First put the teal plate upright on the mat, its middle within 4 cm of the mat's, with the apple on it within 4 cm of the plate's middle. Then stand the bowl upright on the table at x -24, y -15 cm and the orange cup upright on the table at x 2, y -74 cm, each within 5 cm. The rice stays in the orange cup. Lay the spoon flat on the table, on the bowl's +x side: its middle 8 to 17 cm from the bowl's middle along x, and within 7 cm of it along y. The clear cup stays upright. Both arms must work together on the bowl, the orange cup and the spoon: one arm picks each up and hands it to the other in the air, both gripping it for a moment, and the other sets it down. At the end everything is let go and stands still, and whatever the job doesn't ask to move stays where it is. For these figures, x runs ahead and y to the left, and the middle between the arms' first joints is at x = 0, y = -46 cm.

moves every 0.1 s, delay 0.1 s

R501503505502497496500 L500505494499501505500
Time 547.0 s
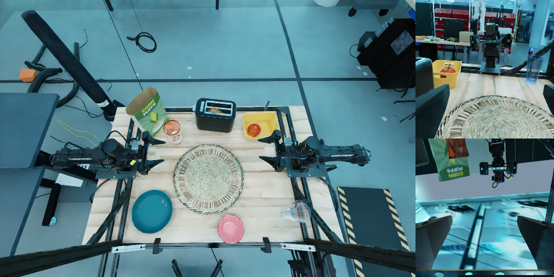C564 R552676323400497509492488401080 L450672318600497506506493400080

R502506510504495493500 L500511488498501509500
R504508513506491489500 L499517482496501515491
R504510516507489487500 L498521478496502518491
R505510518508488486500 L498522476495502519488
R505510518508488486500 L498522477495502519493
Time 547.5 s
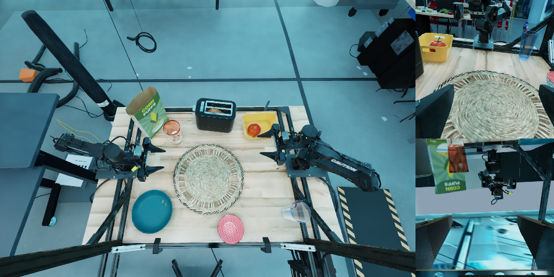C564 R553680330401513498502497400080 L449679310598519502504489401070

R505509518508488486500 L497521477495502518490
R505510519508488486500 L496521477496503518493
R505510519508488486500 L493522479496503519490
R505511520508489485500 L492522481495502519494
R505511520508489485500 L489523482495502520491
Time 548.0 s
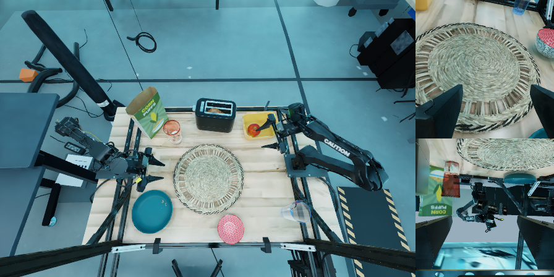C564 R556685340410539482523507403080 L447690299587549495505482402056

R506511520508489486500 L487522482496503519494
R506511520508489486500 L484522485496503519490
R505511520508489485500 L482523486496503519493
R505511520508489485500 L479523488495503520490
R506511521508489485500 L478522489495503520494
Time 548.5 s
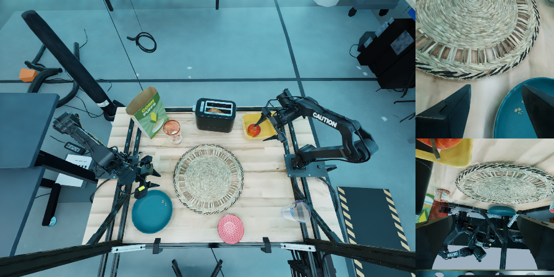C564 R559691349428563472544510411080 L439701291564575487508477403041

R506511521508489485500 L477522490496502520491
R506511521508490485500 L476522490496503519493
R506511520508490485500 L476522490496503519490
R505510519507490487500 L477521491496503518493
R504507513504493491500 L484514494497502512500
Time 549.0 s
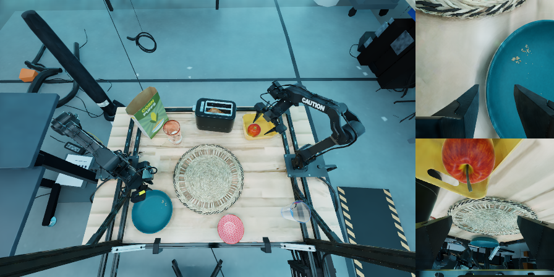C564 R562696360452583470562508422080 L428712286536591478512472405027

R503506512504494492500 L493506498499500505500
R503506513505494491500 L499502500
R504506513505494491500
R503503507503496495500
R501503506502497496500
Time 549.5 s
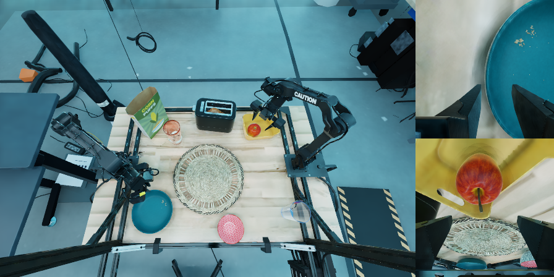C564 R564699366468591473571504430080 L425714285529593476514471405025

R501503507502497495500
R502503507502496495500
R502503505502497496500
R501503504502497497500
R501502505502498497500
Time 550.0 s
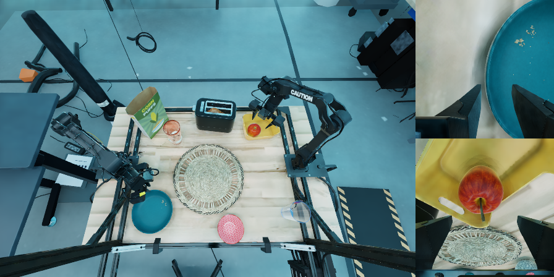C564 R564701369476594474576501435080 L425714285529593476514471405025

R501502505502498497500
R501502505502498497500
R500501502
hold
hold
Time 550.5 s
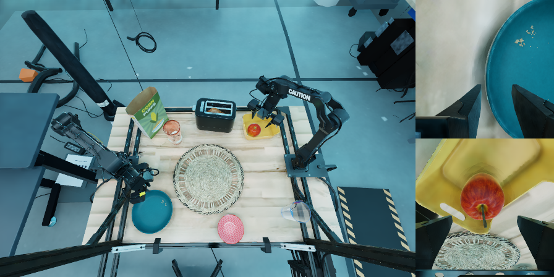C564 R565702370481595476577499437080 L425714285529593476514471405025

hold
L502509498
L505519497
L505522497
L503520497
L502516498
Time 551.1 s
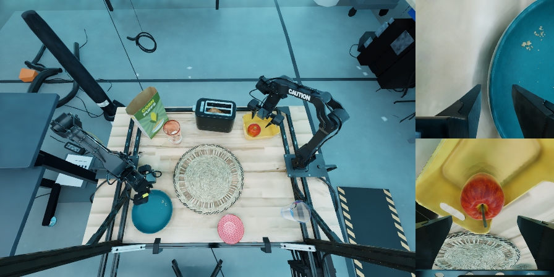C564 R565702370481595476577499437080 L426721284529593476514471405025

L502512499
L501506500500500500474
L499503500500500501474
L499501500500500501487
L500500500500500500495
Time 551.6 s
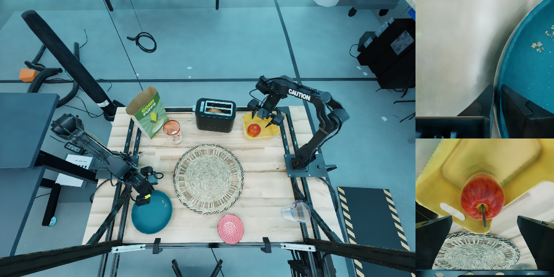C564 R565702370481595476577499437080 L427725283529593477514472405005

L500500500500500500495
L499500500500500500495
L500493500
L500485500
L500468500
L500455500
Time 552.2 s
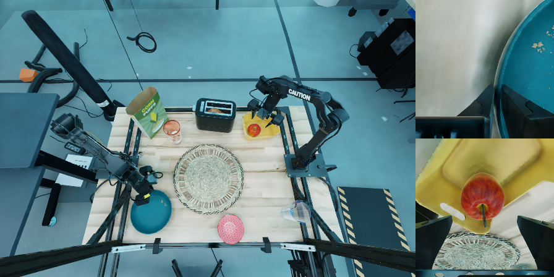C564 R565702371481595476577499437080 L427720283528593477515472405005

L500469500
L500489500
hold
hold
L510499505
L519499511
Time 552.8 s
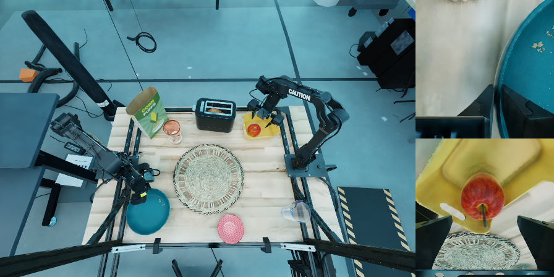C564 R565702371481595476577499437080 L427711284528593477515472405005

L527500516
L530500519
L531499520
L531499519
L531499519
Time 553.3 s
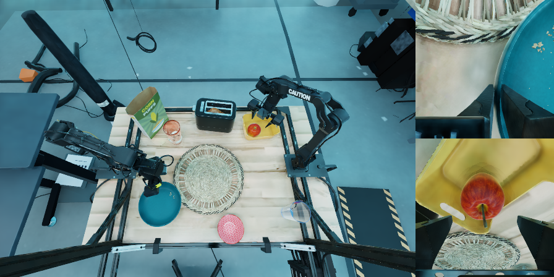C564 R565702371481595476577499437080 L441711292528593476515471405005

L531499519500500499495
L531499519
L531499519
L531498519500499499495
L531499519
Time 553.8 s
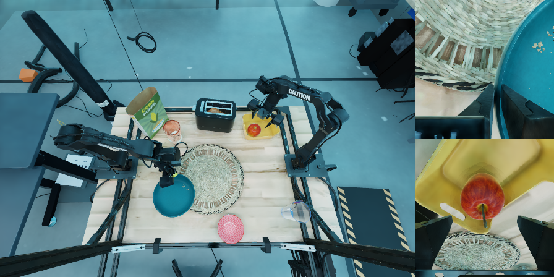C564 R565702371481595476577499437080 L456711302529593476515470406005

L531499519
L530499519
L531499519
L532499520
L531498519501499500495
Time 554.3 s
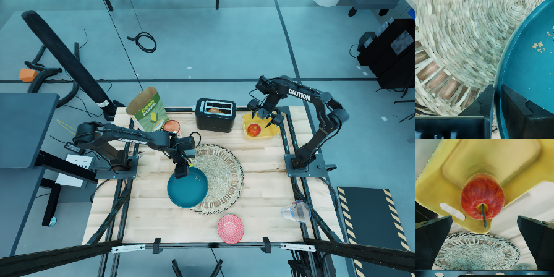C564 R565702371481595476577499437080 L471711312529592476516470406005

L530498519
L530499519
L530499520
L530504518
L530509518
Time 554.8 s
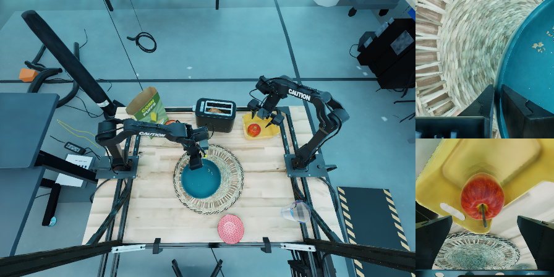C564 R565702370481595476577499437080 L486711321529593476517471406005

L520507512
L509512506
L504519502
L502520501
L501515500
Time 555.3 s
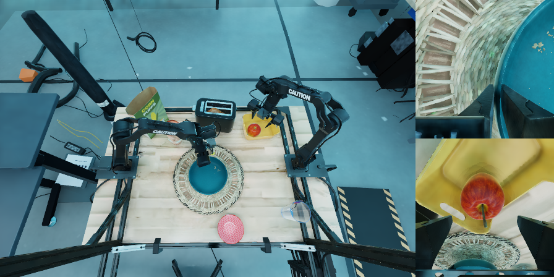C564 R565702370481595476577499437080 L493718326529593476517471406005

L500510500
L500507500
L500504500500499499514
L500502500500499499514
L499501500500500500511
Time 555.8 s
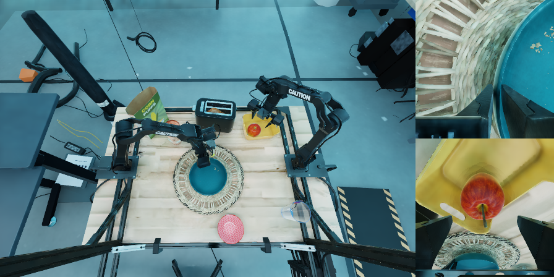C564 R565702370481595476577499437080 L493722326530592476517471406012

hold
hold
hold
hold
L498486501500500500505
L495473503500500500505
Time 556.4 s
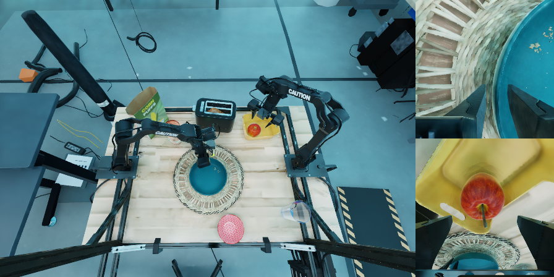C564 R565702370481595476577499437080 L493721326530592476517470406019

L492461502501500498509
L489458501502499496506
L488461497505497490500
L487466495508496485500
L486471492509495483500
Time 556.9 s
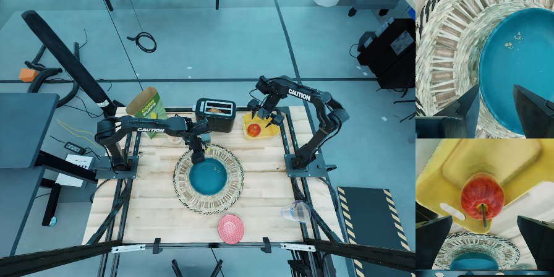C564 R565702370481595476577499437080 L489703326539590481516473405027

L485472491509495483500
L483475490508495483500
L481477489508495484500
L480478488509495483500
L479479487509495483500
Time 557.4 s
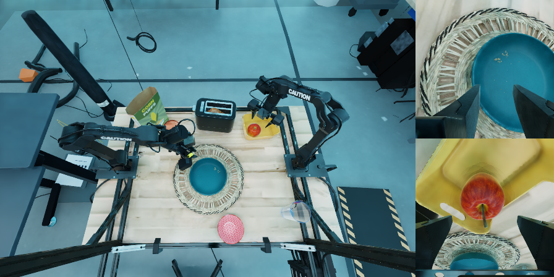C564 R565702370481595476577499437080 L481690321565576499517484403027

L478481488509495483500
L477481487508495484500
L476481486508495483505
L476481486508495483505
L476482486509494483500
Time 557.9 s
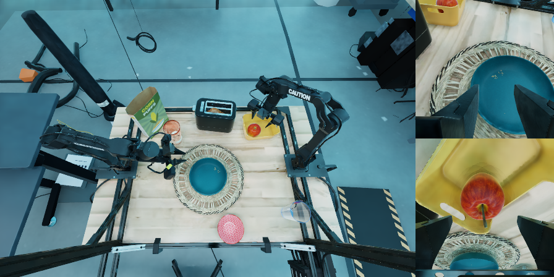C564 R565702370481595476577499437080 L470679313584553515521494402030

L476483487509494484500
L485490492505497490500
L495497498502499497500
hold
hold
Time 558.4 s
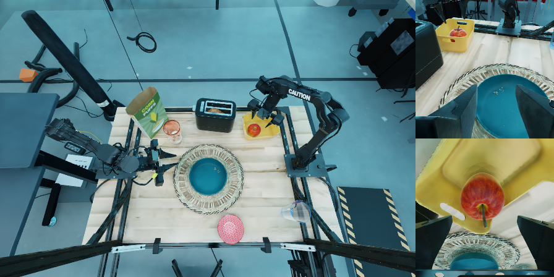C564 R565702370481595476577499437080 L463674309591535524526499403032

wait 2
R498509499
R495518497499500501500
R495523496
R495522496
R495520496
